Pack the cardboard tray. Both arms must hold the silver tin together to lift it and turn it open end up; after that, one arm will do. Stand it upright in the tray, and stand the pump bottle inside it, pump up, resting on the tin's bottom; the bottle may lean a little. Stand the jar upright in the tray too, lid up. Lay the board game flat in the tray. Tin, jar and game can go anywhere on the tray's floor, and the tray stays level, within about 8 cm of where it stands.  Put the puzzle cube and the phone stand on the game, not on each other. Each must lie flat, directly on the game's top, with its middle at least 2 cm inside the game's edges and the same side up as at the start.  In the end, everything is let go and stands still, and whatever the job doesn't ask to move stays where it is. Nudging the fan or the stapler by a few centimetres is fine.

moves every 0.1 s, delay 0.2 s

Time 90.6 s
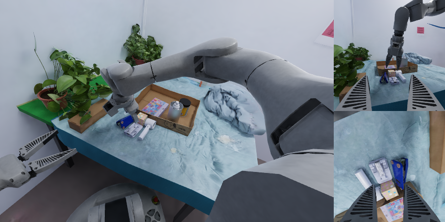C538 R475634387514589543423483562076e540532339 L426616329557500582582500443110e381557205 E476541

R498509490501491492500e477485497
R496501496501495496500
R497501497501496496500
R500504495501496495500
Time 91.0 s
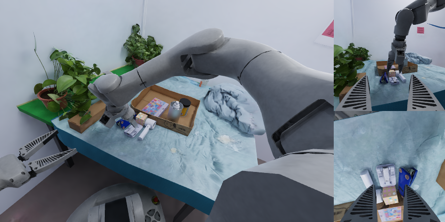C538 R474638383519587546414492551076e533529338 L426616329557500582582500443110e381557205 E476541

R500505494500496496500
R500504496500497497500e488489497
R502504498501497496500e487488497
R497499499501496497500
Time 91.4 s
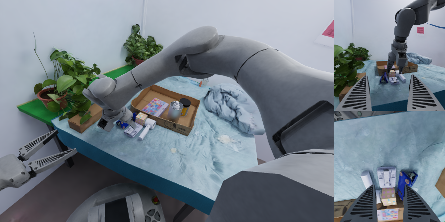C538 R475641380521586546412497547076e529528337 L426616329557500582582500443110e381557205 E476541

R499502497500497497500
R502503497500498497500
R502501498e493494497
Re495494498
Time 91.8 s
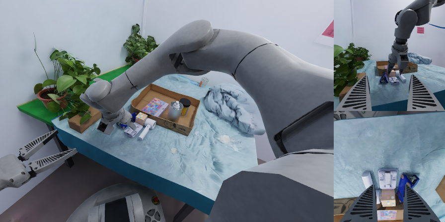C538 R474642379522585548409500542076e525526336 L426616329557500582582500443110e381557205 E476541

R499498502
R501499502
R502500501
R502500500
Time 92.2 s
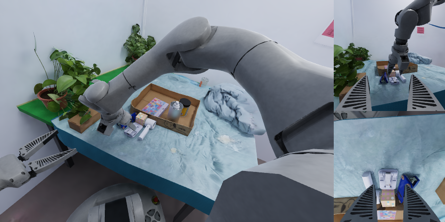C538 R473641379522585549409500541076e524525336 L426616329557500582582500443110e381557205 E476541

R502500500
hold
hold
hold
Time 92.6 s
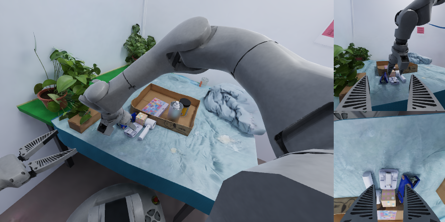C538 R474641379523585548409501542076e524526336 L426616329557500582582500443110e381557205 E476541

hold
R503508504
R506517507500502500500
R508523509
R507525510
R505523509
R504520508
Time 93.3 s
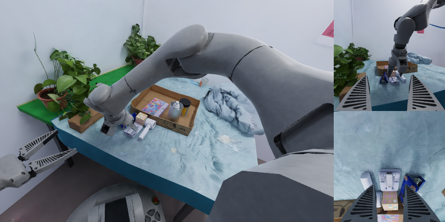C538 R477648384524584548410500544076e525530336 L426616329557500582582500443110e381557205 E476541

R503515506
R502513505
R501509504
R501507502
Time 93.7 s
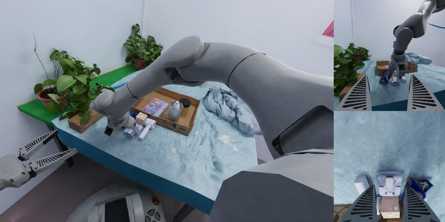C538 R478654386524585548410501544076e526534335 L426616329557500582582500443110e381557205 E476541

R500504501500499500495
R499502500500499500495
R499501500501500500490
R499501500501500500490
